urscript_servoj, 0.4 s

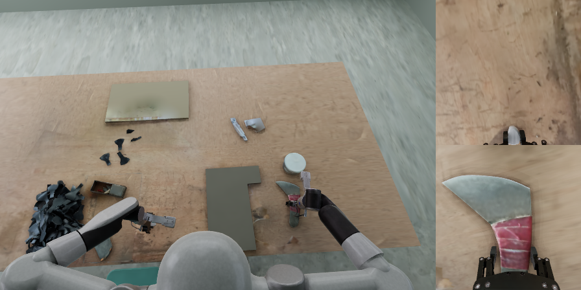R joints 31 87 -56 -103 129 44 -43, 331 -439 23, 15 -4 -99, -26 -97 0, 57. L joints -97 69 127 -116 -11 32 -53, 291 278 24, -2 -6 -100, -98 19 1, 20. Camera 80 -37 1216, 46 -3 -89, -7 -100 0
servoj([0.5407, 1.5252, -0.9699, -1.8000, 2.2517, 0.7743, -0.7526]) # right
rq_move(46) # right
servoj([-1.6886, 1.2055, 2.2193, -2.0263, -0.1955, 0.5501, -0.9298]) # left
rq_move(183) # left

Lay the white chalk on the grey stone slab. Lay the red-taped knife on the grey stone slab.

servoj([0.5550, 1.5466, -0.9572, -1.8198, 2.2807, 0.7836, -0.7712]) # right
rq_move(195) # right
servoj([-1.7018, 1.2115, 2.2159, -2.0337, -0.1929, 0.5533, -0.9427]) # left
rq_move(255) # left
